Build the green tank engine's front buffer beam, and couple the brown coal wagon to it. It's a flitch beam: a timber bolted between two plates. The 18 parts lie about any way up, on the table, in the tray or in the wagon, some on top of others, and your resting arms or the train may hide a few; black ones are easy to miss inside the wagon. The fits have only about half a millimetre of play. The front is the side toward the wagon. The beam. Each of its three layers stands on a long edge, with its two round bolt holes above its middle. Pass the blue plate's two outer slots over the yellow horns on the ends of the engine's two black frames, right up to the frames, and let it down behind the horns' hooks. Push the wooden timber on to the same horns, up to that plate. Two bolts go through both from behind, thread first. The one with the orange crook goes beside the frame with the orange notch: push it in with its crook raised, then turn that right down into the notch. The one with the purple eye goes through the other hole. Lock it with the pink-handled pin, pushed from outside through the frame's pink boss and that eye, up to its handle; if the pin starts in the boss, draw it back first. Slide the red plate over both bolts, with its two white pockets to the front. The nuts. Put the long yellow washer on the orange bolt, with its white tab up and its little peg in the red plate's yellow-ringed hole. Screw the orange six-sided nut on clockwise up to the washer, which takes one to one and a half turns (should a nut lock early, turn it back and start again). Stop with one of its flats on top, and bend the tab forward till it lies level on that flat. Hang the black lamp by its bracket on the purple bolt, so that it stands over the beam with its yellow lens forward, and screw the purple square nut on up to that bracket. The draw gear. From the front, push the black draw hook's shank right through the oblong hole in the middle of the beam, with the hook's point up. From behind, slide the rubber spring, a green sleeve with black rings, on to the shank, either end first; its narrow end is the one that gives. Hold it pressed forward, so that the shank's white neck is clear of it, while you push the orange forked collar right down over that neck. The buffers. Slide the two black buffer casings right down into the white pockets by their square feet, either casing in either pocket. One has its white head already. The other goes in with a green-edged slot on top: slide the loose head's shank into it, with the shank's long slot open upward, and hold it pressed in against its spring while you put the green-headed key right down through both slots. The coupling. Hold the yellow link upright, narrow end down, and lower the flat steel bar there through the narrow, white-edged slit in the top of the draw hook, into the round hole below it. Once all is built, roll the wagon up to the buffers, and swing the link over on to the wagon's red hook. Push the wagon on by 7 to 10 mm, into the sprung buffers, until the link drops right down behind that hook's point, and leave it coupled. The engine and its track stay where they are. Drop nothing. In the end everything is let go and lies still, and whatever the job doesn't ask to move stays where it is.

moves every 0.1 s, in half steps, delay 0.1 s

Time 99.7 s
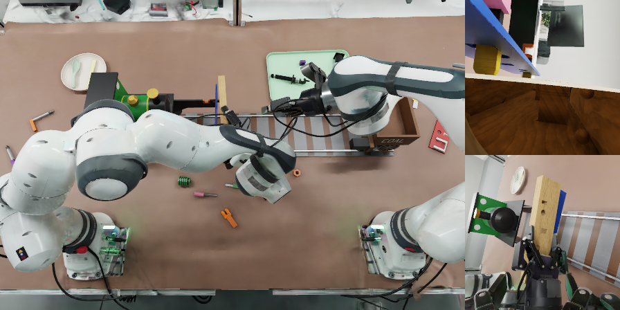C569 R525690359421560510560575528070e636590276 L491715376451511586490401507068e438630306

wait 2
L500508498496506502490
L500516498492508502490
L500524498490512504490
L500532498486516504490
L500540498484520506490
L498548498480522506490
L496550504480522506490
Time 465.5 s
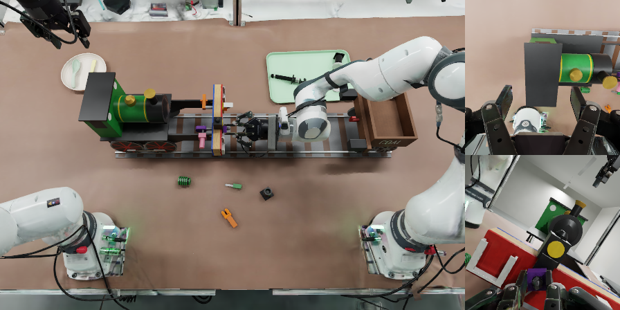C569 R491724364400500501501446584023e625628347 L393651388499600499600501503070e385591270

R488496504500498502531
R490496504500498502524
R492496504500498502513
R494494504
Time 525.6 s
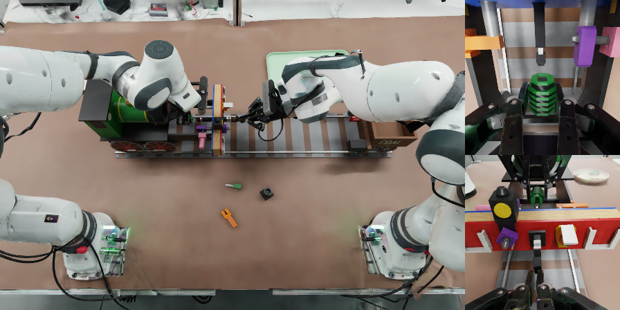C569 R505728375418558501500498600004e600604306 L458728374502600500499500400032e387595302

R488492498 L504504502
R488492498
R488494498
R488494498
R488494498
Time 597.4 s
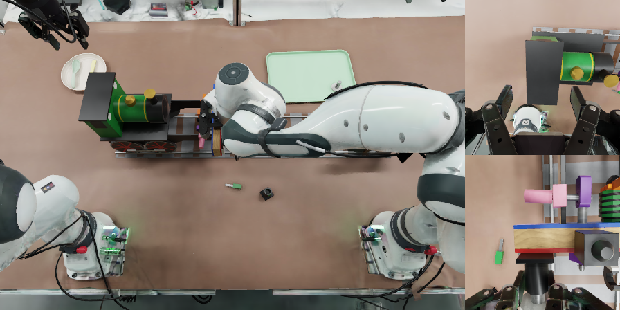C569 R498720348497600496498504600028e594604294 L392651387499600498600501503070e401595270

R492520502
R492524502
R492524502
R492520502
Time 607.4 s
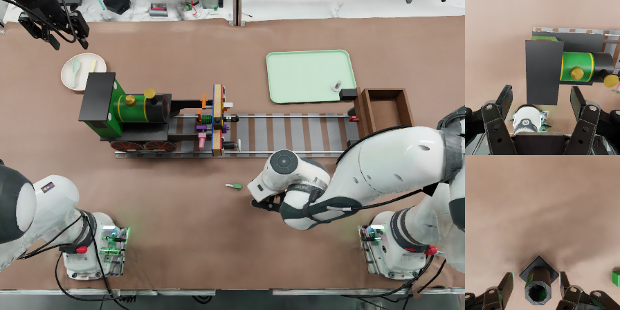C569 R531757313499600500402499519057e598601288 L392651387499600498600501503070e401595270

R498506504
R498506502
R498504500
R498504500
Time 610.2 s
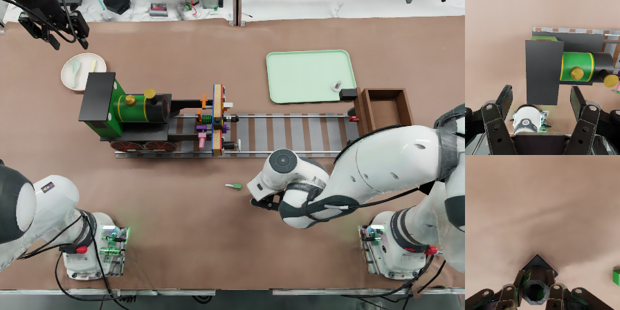C569 R531758313499600499402499519028e598601288 L392651387499600498600501503070e401595270

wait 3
R502480500
R502460498
R502440498
R504422498
R508410498
R512406498
R514426496
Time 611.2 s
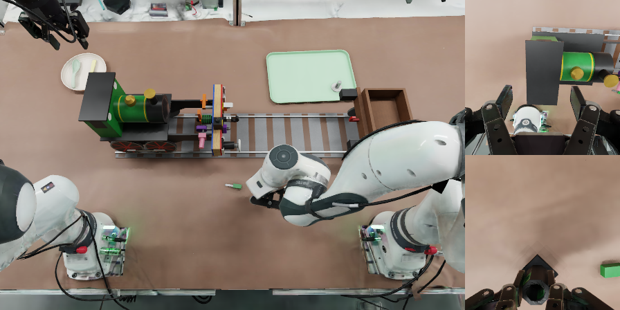C569 R529753314498600499402499518028e601599288 L392651387499600498600501503070e401595270

R516450494
R518472492
R520486492
R520490492
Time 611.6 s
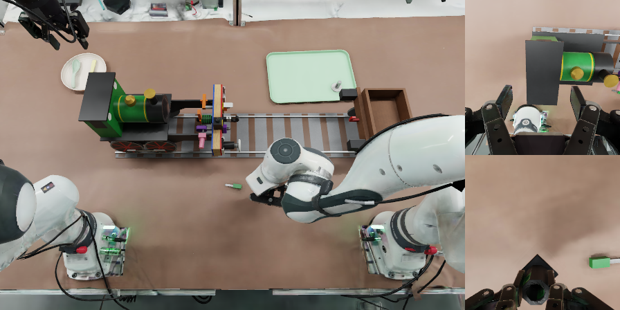C569 R528745314497600498402498518028e608596287 L392651387499600498600501503070e401595270

R516488492
R510486492
R506488496
R502492498
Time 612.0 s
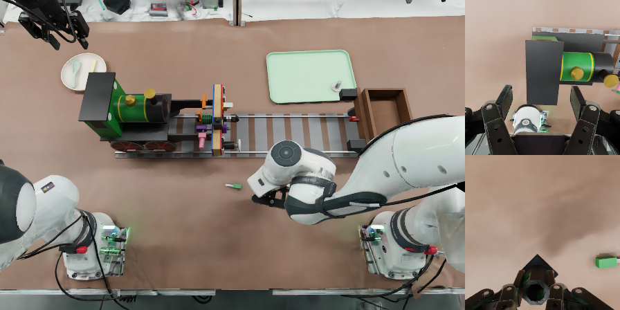C569 R531744313500600499402500519028e609595287 L392651387499600498600501503070e401595270

hold
hold
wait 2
R492460522498516514490
R484422540498534526490
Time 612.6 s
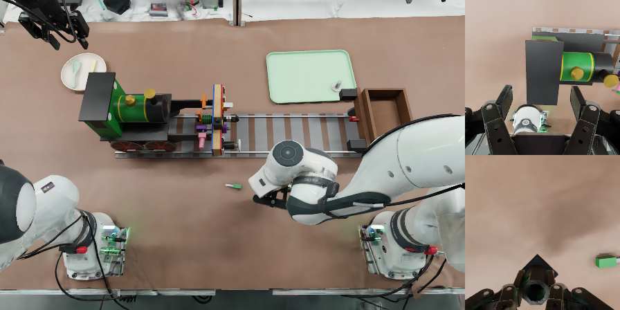C569 R531743313499600499402499520028e612594287 L392651387499600498600501503070e401595270

R475388560494548538490
R473368568490556546490
R475370576486560548490
R475380580484562548490
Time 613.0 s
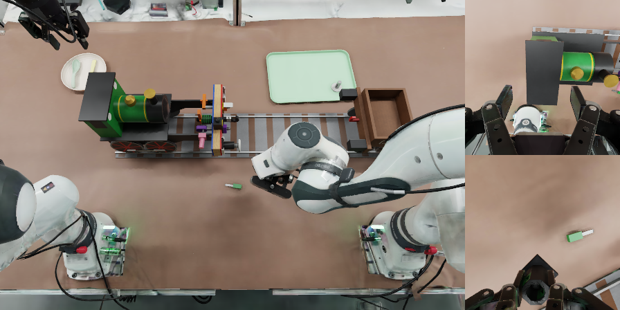C569 R527732320486599499408487537028e620592287 L392651387499600498600501503070e401595270

R473398586482562548490
R469414592480560548490
R465430596478556546490
R463440598478552544490
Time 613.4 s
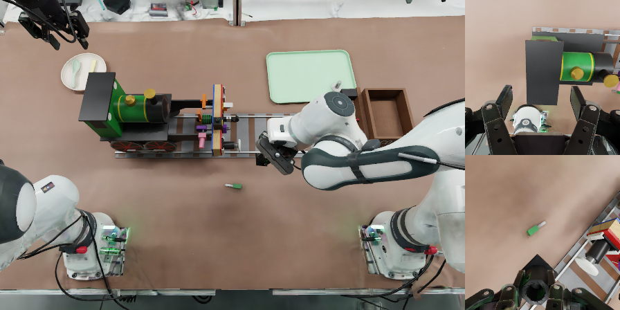C569 R523713333460591498434473570028e634590288 L392651387499600498600501503070e401595270

R457448600476548542490
R451450604476546542490
R445458610474544542490
R443466615472544540490
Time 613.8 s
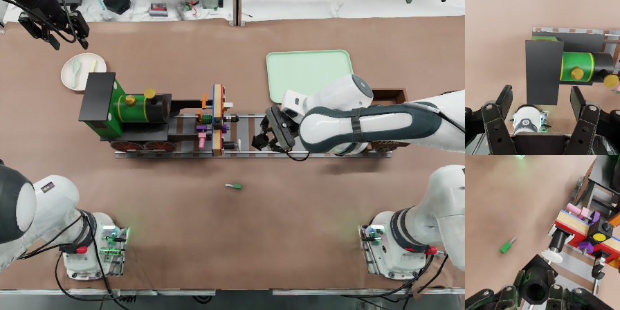C569 R520706345440580496462475589028e635590291 L392651387499600498600501503070e401595270

R441478623468542540490
R439488631468542538490
R437500635466540538490
R439510639466540536490
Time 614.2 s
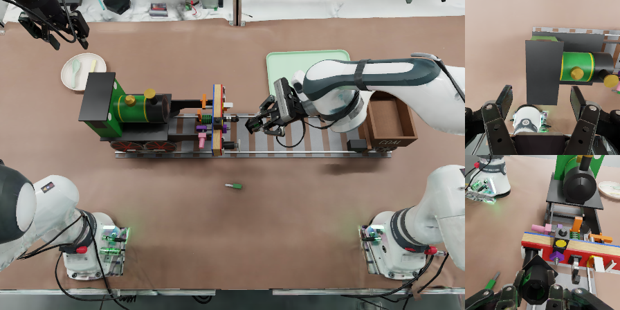C569 R514700357422562494487492599028e630591293 L392651387499600498600501503070e401595270

R443520641464536536490
R445528642462534536490
R447536640458532536490
R447542638454530534490e359578567
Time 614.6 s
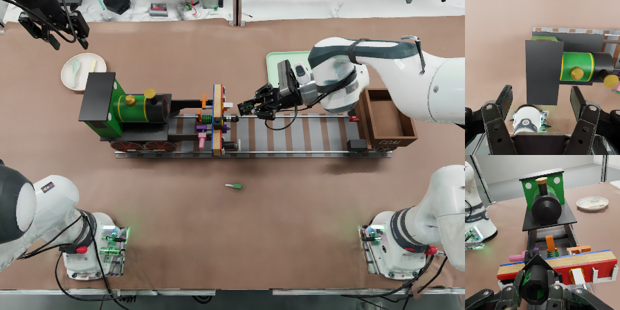C569 R508699369410544495501513599028e617594295 L392651387499600498600501503070e401595270

R447548634450526534490e369590581
R447552630448524536490
R449556622446520538490
R453562616448516538490
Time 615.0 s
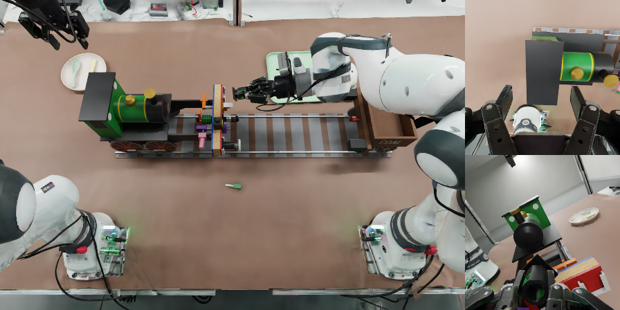C569 R502700385402521497507545589028e600604305 L392651387499600498600501503070e401595270

R459574602454512532490
R463582590462510526490
R471588570476508516490
R480588552488506508490
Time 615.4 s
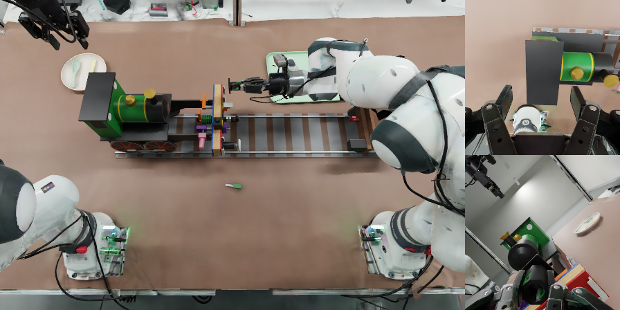C569 R498705395400504498501566575028e590616315 L392651387499600498600501503070e401595270

R486570542496506504490
R490550536498508502490
R494534536500508502490
R496528534500508500490
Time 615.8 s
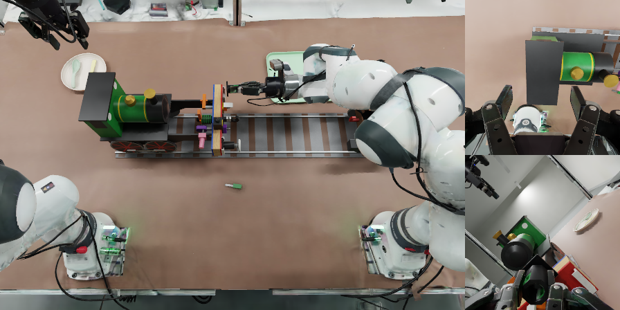C569 R496712397400502497499569572028e586622319 L392651387499600498600501503070e401595270

R498528534500508500490
R500530534500508500490
R502532532500508500490
R502532532500508500490
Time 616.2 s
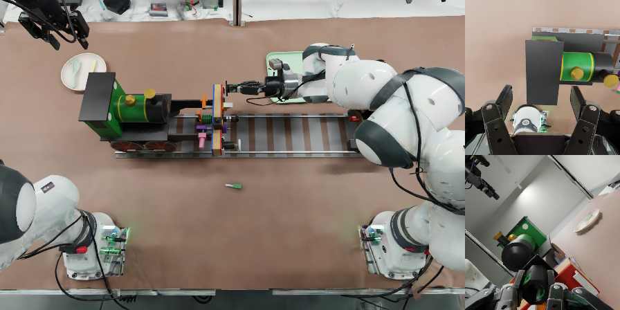C569 R495711397400501497499569572028e586623320 L392651387499600498600501503070e401595270

R502532532500508500490
R502532532500508500490
R502532532500508500490
R500532528502508500490
R498528522
R494518512
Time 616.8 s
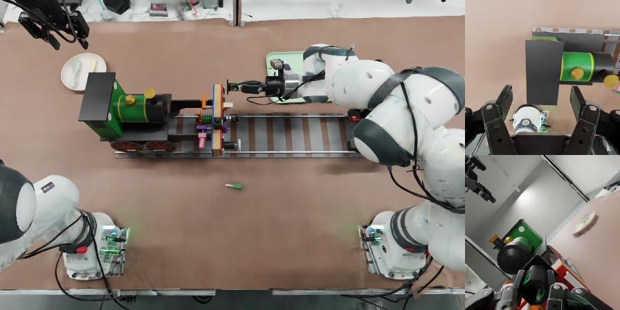C569 R496714400400501500500570571028e586624321 L392651387499600498600501503070e401595270

R494508506
R494502502
R496500502
hold
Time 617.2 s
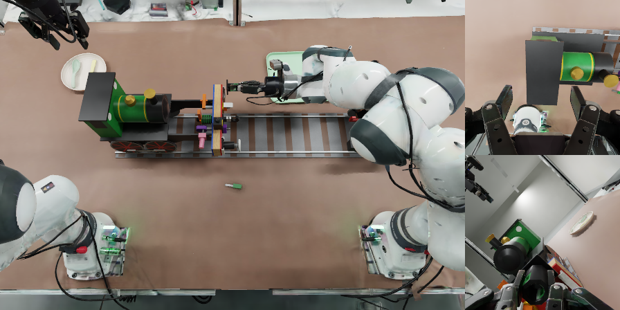C569 R496715401400501500500570571028e585626322 L392651387499600498600501503070e401595270

hold
hold
hold
hold
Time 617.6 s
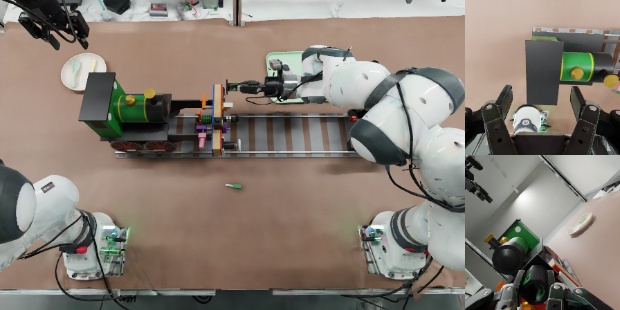C569 R495715401400501501501569572028e585626322 L392651387499600498600501503070e401595270

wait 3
R496500498
R490500496500498502490
R488500496
R484500494
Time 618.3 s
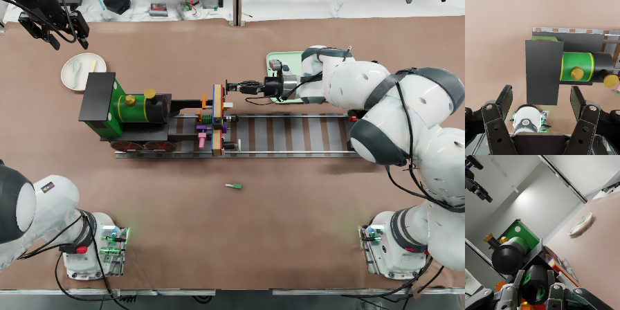C569 R495715401400501501501569573028e585626322 L392651387499600498600501503070e401595270

R482502496
R484504496
R488506498
R494506500
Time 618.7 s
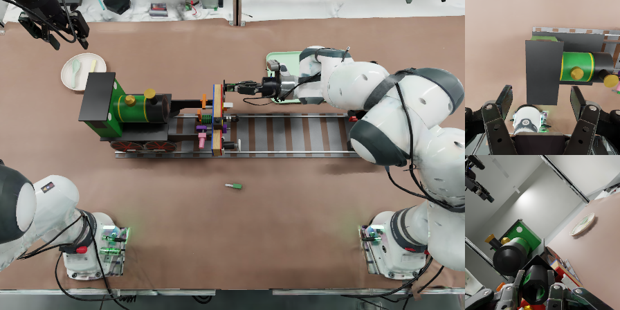C569 R493715400400500500500569573028e585626322 L392651387499600498600501503070e401595270

R496506500
R498508500
R498508500
R498508500
R498508500
R498508500
R496506500
R496504500
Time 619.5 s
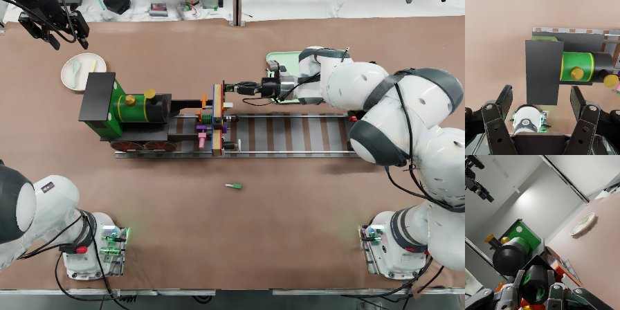C569 R493715400400500500500569573028e585626322 L392651387499600498600501503070e401595270

hold
hold
hold
hold
